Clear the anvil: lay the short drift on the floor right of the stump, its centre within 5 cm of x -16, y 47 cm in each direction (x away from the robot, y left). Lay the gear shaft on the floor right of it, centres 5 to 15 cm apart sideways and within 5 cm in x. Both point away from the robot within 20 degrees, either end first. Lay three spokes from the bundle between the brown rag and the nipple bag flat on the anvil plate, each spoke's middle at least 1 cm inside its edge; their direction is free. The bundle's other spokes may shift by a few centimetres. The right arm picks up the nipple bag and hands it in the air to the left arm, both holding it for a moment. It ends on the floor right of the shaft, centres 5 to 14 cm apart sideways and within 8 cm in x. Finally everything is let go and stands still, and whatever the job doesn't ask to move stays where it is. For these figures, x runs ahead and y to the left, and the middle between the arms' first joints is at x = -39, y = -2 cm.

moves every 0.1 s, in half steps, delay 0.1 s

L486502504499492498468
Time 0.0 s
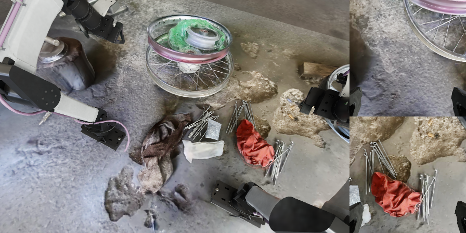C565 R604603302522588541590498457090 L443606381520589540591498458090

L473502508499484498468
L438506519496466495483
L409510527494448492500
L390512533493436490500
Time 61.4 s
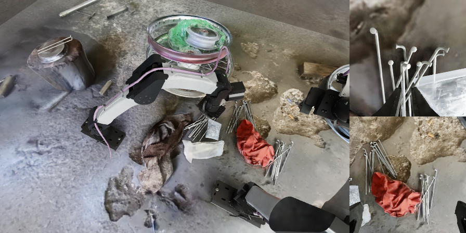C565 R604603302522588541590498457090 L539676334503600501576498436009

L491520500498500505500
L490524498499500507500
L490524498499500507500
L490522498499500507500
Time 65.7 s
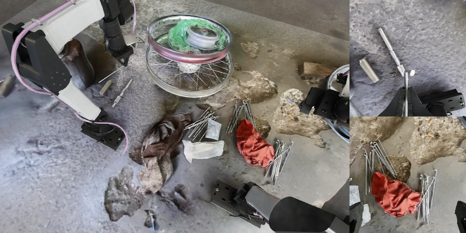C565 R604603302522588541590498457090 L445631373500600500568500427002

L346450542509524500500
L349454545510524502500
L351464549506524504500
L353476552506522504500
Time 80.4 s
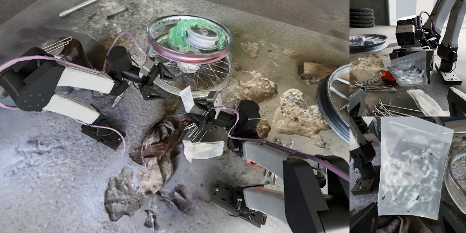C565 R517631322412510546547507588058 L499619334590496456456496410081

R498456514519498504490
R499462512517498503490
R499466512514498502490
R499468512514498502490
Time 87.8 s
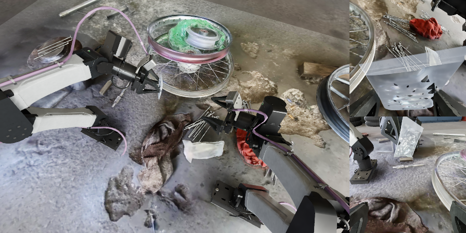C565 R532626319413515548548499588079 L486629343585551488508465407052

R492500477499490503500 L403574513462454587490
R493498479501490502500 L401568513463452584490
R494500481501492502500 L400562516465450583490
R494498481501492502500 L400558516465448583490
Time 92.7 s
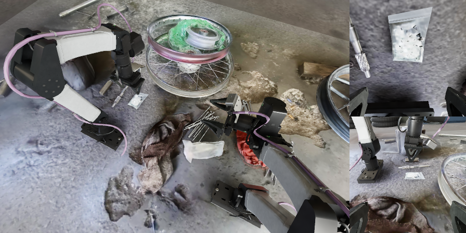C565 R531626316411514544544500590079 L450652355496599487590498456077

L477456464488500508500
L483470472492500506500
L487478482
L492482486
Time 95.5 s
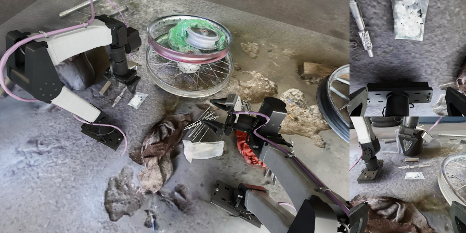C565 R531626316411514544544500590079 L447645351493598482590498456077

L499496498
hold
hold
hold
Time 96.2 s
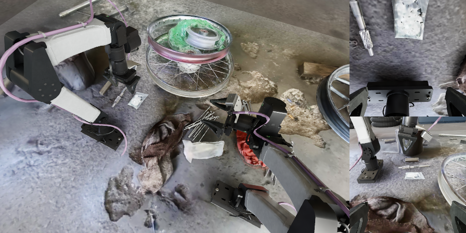C565 R531626316411514544544500590079 L447645351493598482590498456077

done
